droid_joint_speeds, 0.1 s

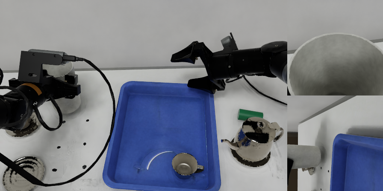R joints 4 148 -119 75 57 -27, 569 -100 113, 36 83 -42, 5 -47 -88, 100. L joints -7 119 -67 6 -22 -5, 548 217 122, 87 -17 -46, -19 -98 0, 80. Camera 13 -1 620, 68 1 -73, -1 -100 -3

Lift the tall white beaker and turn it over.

[0.00, 0.00, 0.00, 0.00, 0.00, 0.00, 0.00, -0.01, 0.00, 0.00, -0.08, 0.01, 0.08, 0.36]
